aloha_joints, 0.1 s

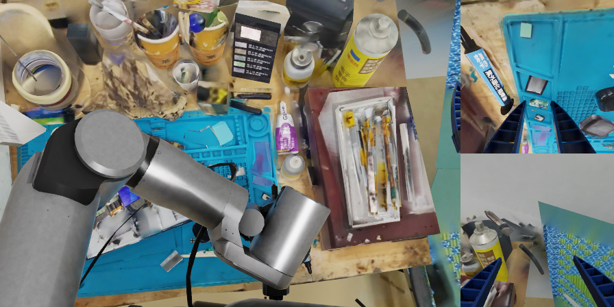R joints 10 -17 -26 -122 112 -46 47, 439 -325 247, 94 25 -24, 26 -97 3, 102. L joints -78 16 -98 -101 -127 -74 -32, 244 -32 17, 17 3 -98, -17 99 0, 35. Camera 159 28 1027, 19 2 -98, 9 -100 0
[-1.362, 0.279, -1.713, -1.755, -2.218, -1.300, -0.558, 0.34, 0.182, -0.300, -0.456, -2.131, 1.957, -0.804, 0.815, 1.00]

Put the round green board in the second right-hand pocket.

[-1.412, 0.333, -1.667, -1.854, -2.172, -1.350, -0.571, 0.34, 0.182, -0.300, -0.456, -2.131, 1.957, -0.804, 0.815, 1.00]
